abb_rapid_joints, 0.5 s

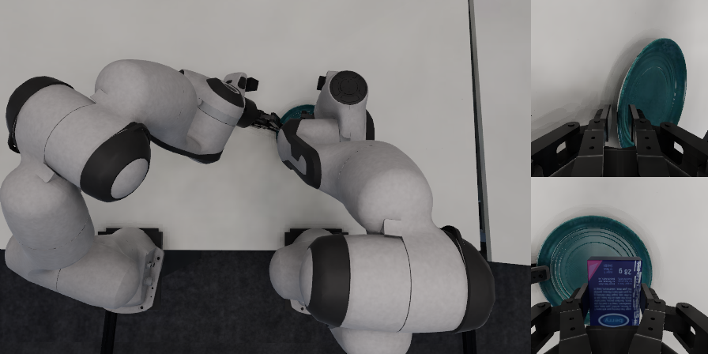R joints 7 -13 -11 -169 -6 156 -33, 325 -263 107, -1 0 -100, -18 -98 0, 48. L joints -20 29 -18 -133 -93 149 19, 347 -141 29, -13 -70 -71, -14 -69 71, 19. Camera 77 -117 1206, 11 0 -99, 0 -100 0
T_ROB_R: MoveAbsJ [6.9,-12.7,-11.0,-169.3,-5.7,156.3,-32.8], vmax, fine, tool0;
T_ROB_R: g_MoveTo 47.6;
T_ROB_L: MoveAbsJ [-20.4,29.1,-18.4,-133.2,-93.0,148.5,18.8], vmax, fine, tool0;
T_ROB_L: g_MoveTo 19.0;

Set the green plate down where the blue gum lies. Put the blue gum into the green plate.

T_ROB_R: MoveAbsJ [12.0,4.9,-8.7,-167.2,4.5,172.0,-34.3], vmax, fine, tool0;
T_ROB_R: g_MoveTo 7.6;
T_ROB_L: MoveAbsJ [-20.1,19.2,-14.3,-138.4,-74.1,145.2,0.8], vmax, fine, tool0;
T_ROB_L: g_MoveTo 37.7;
